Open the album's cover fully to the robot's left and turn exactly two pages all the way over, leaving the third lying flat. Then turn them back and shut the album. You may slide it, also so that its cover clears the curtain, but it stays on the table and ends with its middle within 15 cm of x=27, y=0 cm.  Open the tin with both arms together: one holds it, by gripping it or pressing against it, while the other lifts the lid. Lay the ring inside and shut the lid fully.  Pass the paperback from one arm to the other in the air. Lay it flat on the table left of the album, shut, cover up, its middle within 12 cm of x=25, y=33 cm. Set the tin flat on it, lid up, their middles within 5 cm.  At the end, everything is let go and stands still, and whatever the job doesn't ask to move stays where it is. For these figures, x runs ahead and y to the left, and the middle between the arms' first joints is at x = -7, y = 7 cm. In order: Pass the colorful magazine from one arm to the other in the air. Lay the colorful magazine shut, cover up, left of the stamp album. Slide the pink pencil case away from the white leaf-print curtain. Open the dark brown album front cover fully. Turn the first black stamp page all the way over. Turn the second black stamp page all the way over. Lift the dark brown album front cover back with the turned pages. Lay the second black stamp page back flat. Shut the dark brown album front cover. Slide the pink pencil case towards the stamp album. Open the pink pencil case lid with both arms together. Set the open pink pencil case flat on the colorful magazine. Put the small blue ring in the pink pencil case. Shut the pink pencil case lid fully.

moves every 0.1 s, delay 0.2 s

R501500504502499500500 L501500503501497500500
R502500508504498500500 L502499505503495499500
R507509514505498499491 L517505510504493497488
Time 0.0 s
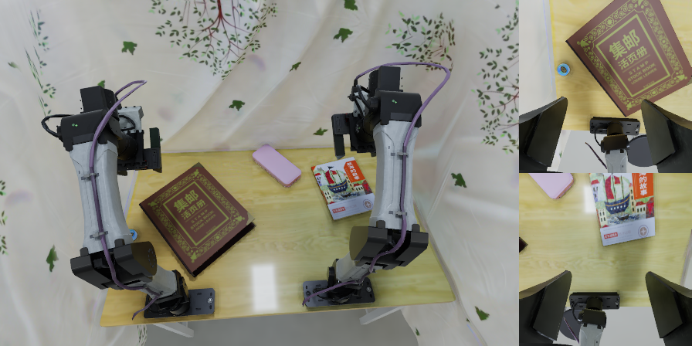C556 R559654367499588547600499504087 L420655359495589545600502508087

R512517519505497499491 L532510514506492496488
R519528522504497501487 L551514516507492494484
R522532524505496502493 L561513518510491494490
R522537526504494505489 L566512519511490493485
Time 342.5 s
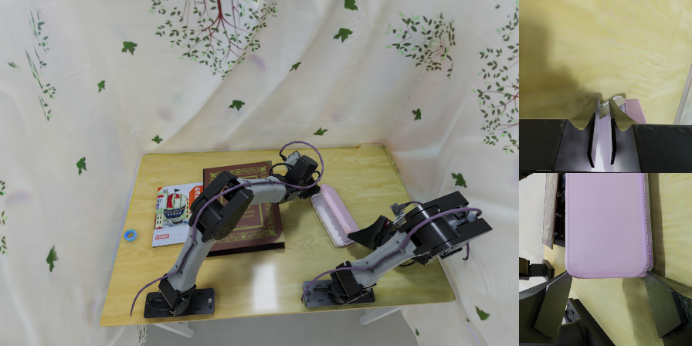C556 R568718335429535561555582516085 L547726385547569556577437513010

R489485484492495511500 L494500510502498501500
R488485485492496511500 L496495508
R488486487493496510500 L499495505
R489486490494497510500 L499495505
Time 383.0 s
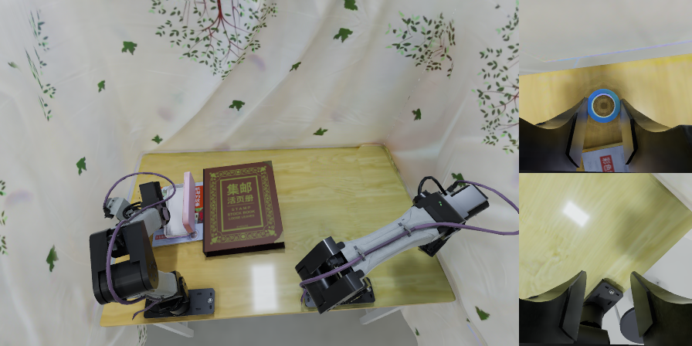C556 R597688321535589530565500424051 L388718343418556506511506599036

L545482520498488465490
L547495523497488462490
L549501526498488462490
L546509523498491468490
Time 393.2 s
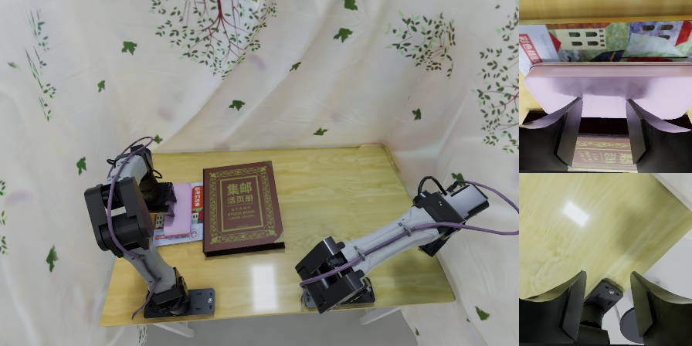C556 R597688321535589530565500424051 L419718362497600494497506600051

L499427485503500502500
L501452483
L502471483
L503482484
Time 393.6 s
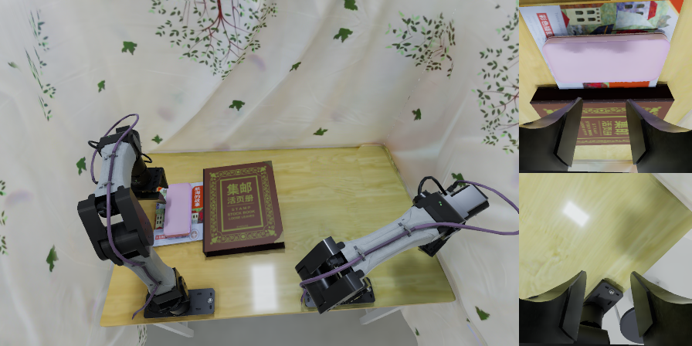C556 R597688321535589530565500424051 L418698364495600500496500600051

L502483488
L501484491
L500484492
L500484494
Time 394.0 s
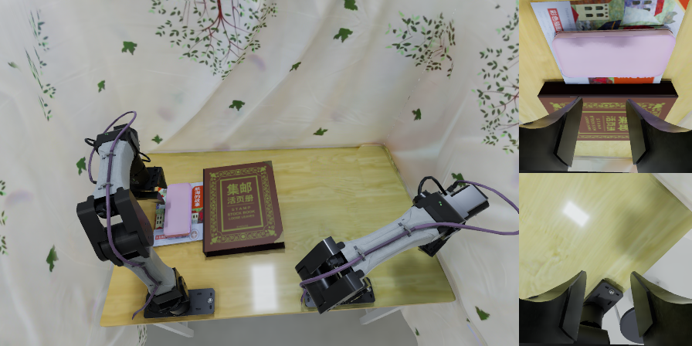C556 R597688321535589530565500424051 L418696361496600497497503600051

L499488496
L499494497
L499499498
L499502500
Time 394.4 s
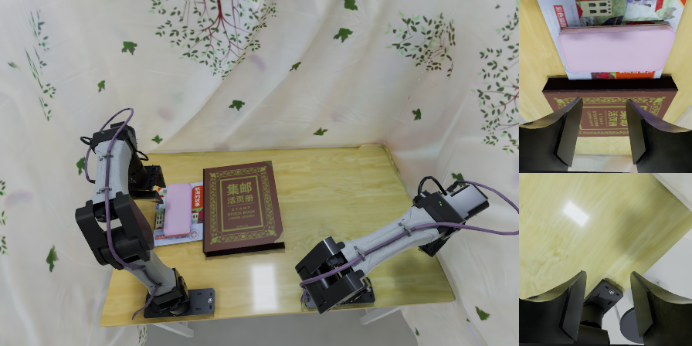C556 R597688321535589530565500424051 L419692360496600498497502600051

L499502501
L499502501
L499501501
L499501502
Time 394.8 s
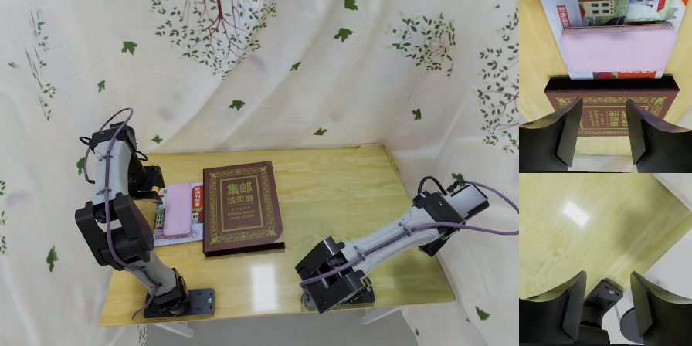C556 R597688321535589530565500424051 L418692359495600497497502600051

L500501502
L500501502
L500501501
hold
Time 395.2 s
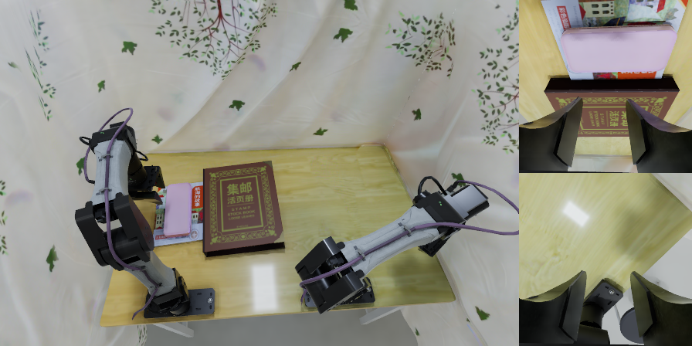C556 R597688321535589530565500424051 L418692359495600497497502600051

L500501502
hold
hold
hold
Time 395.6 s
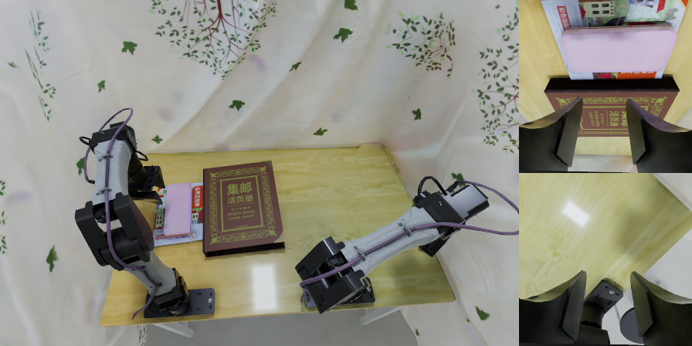C556 R597688321535589530565500424051 L418692359495600497497502600051

hold
hold
hold
hold
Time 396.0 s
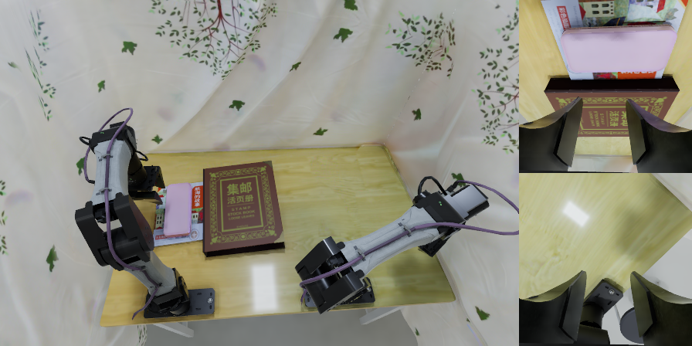C556 R597688321535589530565500424051 L418692359495600497497502600051

done
